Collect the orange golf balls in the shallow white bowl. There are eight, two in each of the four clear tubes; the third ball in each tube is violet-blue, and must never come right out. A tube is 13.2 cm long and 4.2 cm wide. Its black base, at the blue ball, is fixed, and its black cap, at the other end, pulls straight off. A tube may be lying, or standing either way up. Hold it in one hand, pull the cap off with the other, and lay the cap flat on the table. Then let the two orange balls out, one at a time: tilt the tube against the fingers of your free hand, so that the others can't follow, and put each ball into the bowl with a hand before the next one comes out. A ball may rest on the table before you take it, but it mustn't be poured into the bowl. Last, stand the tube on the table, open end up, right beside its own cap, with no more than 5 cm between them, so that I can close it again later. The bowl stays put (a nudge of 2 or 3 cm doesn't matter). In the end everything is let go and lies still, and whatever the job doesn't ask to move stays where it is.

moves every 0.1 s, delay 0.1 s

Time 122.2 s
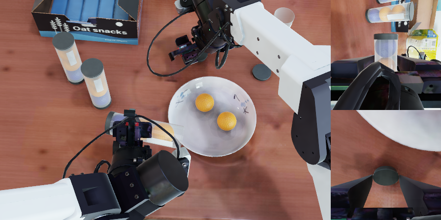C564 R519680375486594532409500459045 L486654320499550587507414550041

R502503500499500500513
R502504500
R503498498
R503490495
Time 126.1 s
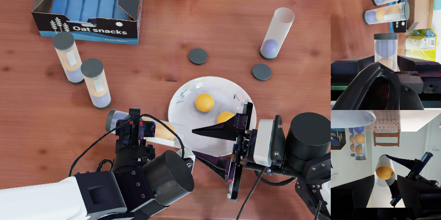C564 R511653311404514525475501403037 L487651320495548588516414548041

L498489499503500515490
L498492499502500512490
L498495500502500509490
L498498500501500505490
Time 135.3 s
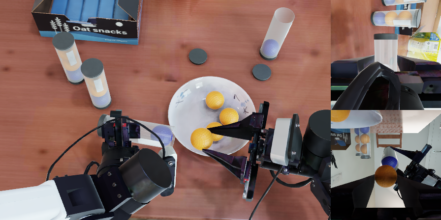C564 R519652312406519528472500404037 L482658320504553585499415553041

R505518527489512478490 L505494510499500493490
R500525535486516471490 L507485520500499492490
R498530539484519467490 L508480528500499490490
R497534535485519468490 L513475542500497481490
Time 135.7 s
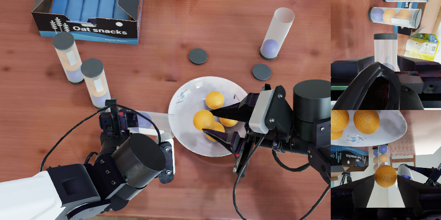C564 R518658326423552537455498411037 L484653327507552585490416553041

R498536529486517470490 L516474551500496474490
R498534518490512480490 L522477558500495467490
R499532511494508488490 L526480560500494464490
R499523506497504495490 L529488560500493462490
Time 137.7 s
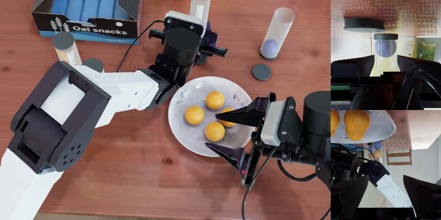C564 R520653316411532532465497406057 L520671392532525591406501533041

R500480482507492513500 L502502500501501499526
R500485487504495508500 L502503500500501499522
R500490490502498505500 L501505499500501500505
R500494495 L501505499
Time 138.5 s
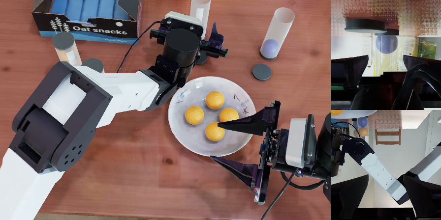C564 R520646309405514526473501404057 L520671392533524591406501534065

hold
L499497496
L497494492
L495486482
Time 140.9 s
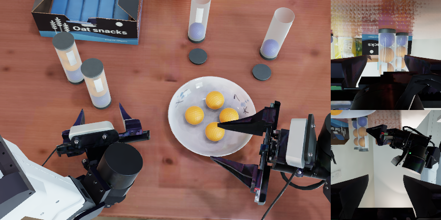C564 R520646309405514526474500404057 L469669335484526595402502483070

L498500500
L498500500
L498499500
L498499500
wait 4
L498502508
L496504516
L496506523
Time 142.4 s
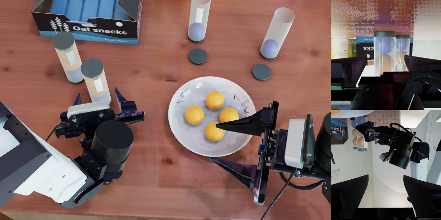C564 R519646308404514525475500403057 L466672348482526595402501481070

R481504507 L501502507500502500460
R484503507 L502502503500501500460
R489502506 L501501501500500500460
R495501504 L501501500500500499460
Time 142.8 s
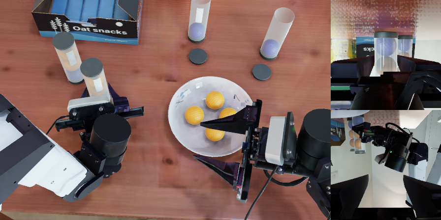C564 R513647310404514525475500403057 L466672349483526595402501482041

R499501503 L501502500500500499460
R501501502 L501496500
R501501502 L501491500
R500501502 L502480498499502502490
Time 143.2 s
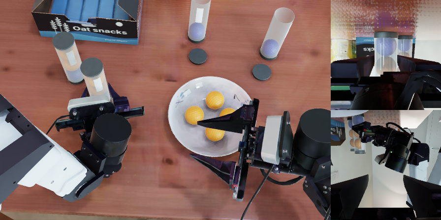C564 R512647310404514525475500403057 L466672349483527595402500482041

R500501502 L504469496500504504490
L513472486497513516490
L521482477493522527490
L527492472491528535490
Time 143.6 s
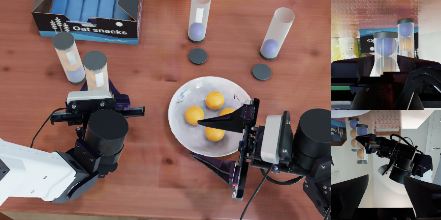C564 R512647310404514526474500404057 L469663345490528596401488493041

L528496470492529538490
L528499469492530539490
L527500469491530538490
L525501471492528535490
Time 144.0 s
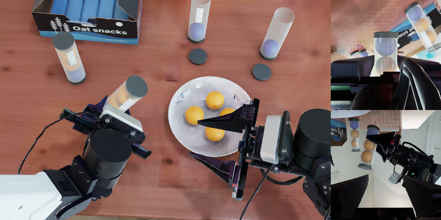C564 R512648311405514526474500404057 L479662332513540591427441536041

L523502473493526533490
L519501477495521526490
L517500480496517520490
L514499486498510512490
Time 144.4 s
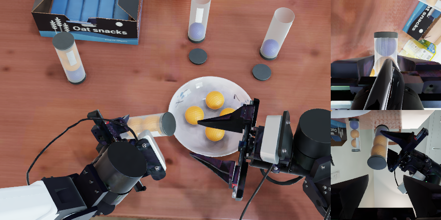C564 R512648311405514526474500404057 L486664322520554582466425557041

L512497489499505506490
L507496495
L502495500
L501495503502499498490
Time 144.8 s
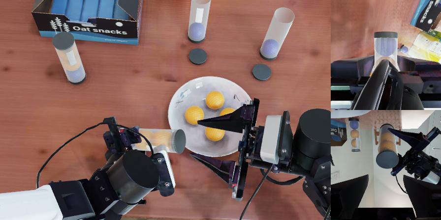C564 R512648311405514526474500404057 L488665318521557579475424561041

L502494503502499498490
L502494503502499497490
L502494503502499497490
L502494502
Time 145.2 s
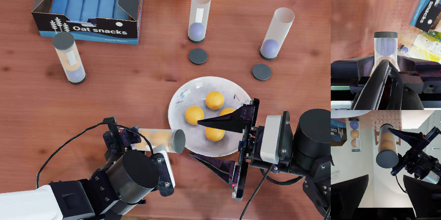C564 R512648311405514526474500404057 L489665319522556580475424560041

L501496501
L500497501
L501498501
hold
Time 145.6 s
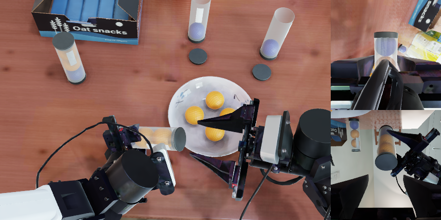C564 R512648311405514526474500404057 L489664319522555581474424559041

hold
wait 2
R496503501
R491505503
R487506504
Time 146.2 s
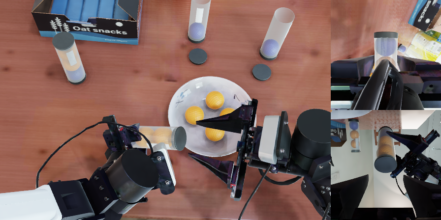C564 R511648311404514526474500403057 L489663319522555581473424559041

R485506505501499501500
R488505504
R492503503
R496501501500500500460
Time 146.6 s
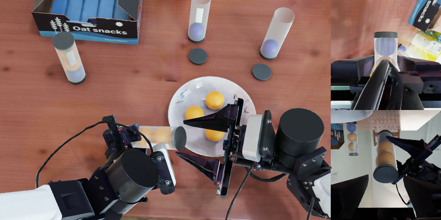C564 R506651312404514525475500403057 L489663319522555581473424559041

R498501501500501500460
R499501500500500500460
R500501500500500500460
R503499499499500500460
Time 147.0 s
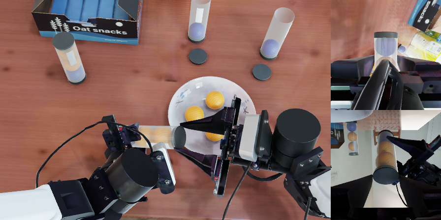C564 R505651313404513525475501403044 L489663319522555581473424559041

R506498499
R512495497
R517493497 L498501499
R520494504499501498490 L494502500500498503490
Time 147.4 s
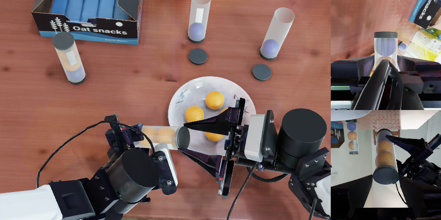C564 R508649311404513525475500403044 L492662319527554580472425560041

R523497511498503496490 L489504501500496504490
R522505525494507490490 L485506502500495505490
R517511530491509485490 L497502500
R510520540485514479490 L500499500500501501490
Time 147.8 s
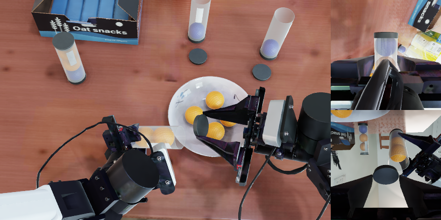C564 R516648318407521530469498405044 L489663319521555581473424559041

R505526547482518474490 L500498500501501503490
R497530548480519471490 L498495501502501507490
R491532545480519471490 L497492501502500510490
R486531540480519473490 L496490500503500514490
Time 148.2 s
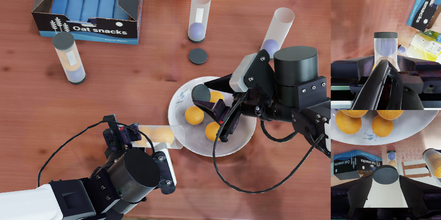C564 R515656340431560540445492417044 L488662320518555582478421558041

R484529535481519474490 L495489500503500517490
R483527528483518476490 L494489500504500519490
R484526523484517478490 L493490500504500519490
R486525518486514482490 L494491499503500517490
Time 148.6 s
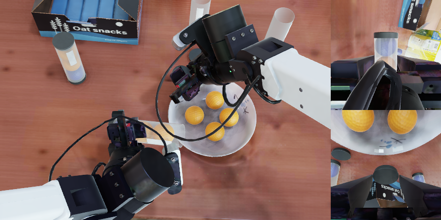C564 R507664352457582538428495431044 L487658320509553584491416554041

R488524515487512484490 L495491500503500515490
R489524511490509488490 L497494499502500511490
R489525507493507491490 L497496499501500508490
R494525503495504494490 L498498499500501505490
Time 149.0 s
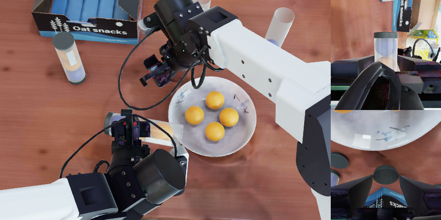C564 R500673360478593530418499442044 L486654320501551586505414551041

R498525501497502497490 L499499500500500504490
R502519501
R501514502
R501508502
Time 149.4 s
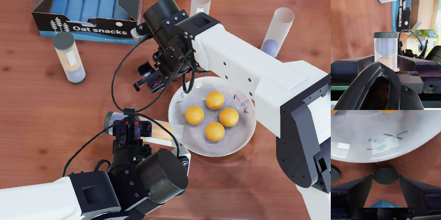C564 R499680359480594528418500443044 L486654320500551586507414551041

R501505502
R501503502500501499516
R502503502500501499516
R502503500500501499513
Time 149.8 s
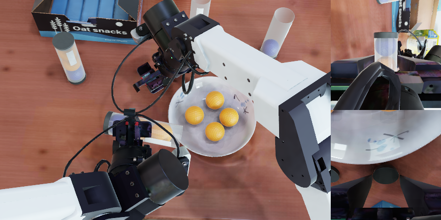C564 R499680360480594529418500443057 L486654320499551586508414551041

R502504500
R502496499
R502490497
R509481492501499501500
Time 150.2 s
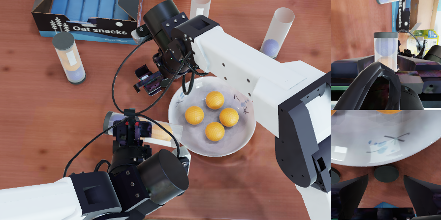C564 R500680359481594528417500444058 L486654320499551586508414551041

R515473488502498503500
R520473486505494508478
R521477484508491512478
R521479482512488516488
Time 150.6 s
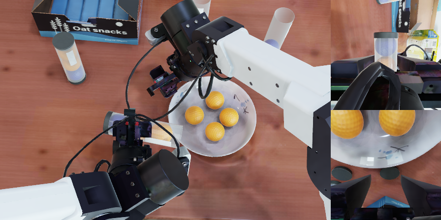C564 R508672352474591531420497440038 L486654320499551586508414551041

R519478482514486519500
R518476479516483522500
R519475474518482524500
R517474466519480526500
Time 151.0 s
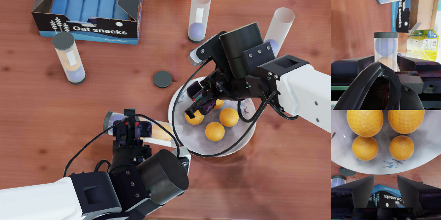C564 R517667343451579538430491429037 L486654320499551586508414551041

R515472461521479527500
R508471455522478529500
R503470451523477529500
R494472454521479526500
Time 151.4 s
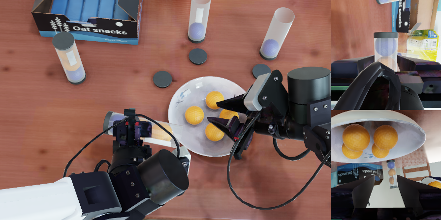C564 R523661327421548537452489413037 L486654320499551586508414551041

R488474459519482523500
R483479469514488517500
R479483475510492512500
R479489487506495507500
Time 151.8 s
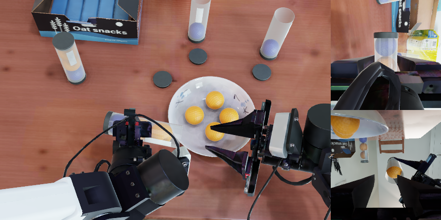C564 R518654313406520527472498404037 L486654320499551586508414551041

R481494496503498504500
R486497501
R490498501
R495498501
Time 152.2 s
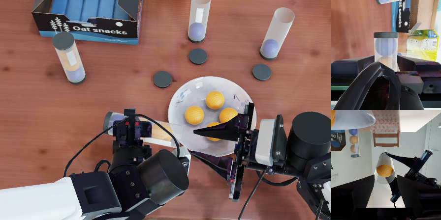C564 R511653311404515525475500403037 L486654320499551586508414551041

R499498500
hold
hold
hold
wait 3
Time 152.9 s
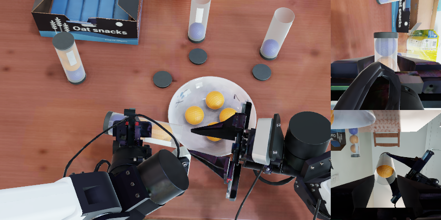C564 R510653311404514525475500403037 L486654320499551586508414551041

hold
hold
R499500500 L499499500501500502490
R499501500 L499497500501500504490
L499493500502500508490
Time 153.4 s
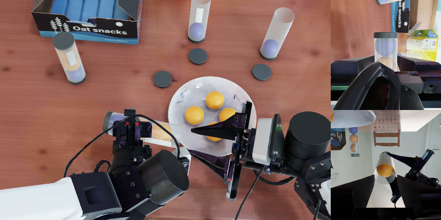C564 R510652311404514525475500403037 L486654320498550587510414550041

R499502500 L499490500503500512490
L499489500503500515490
L498489499503500516490
L498492499503500512490
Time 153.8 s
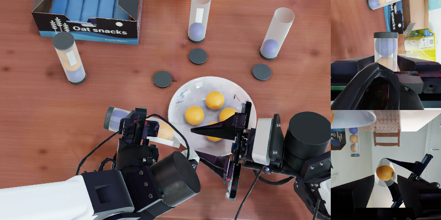C564 R510653311404514525475500403037 L486650320491545589523414546041

L498495499502500509490
L498497500501500505490
hold
hold
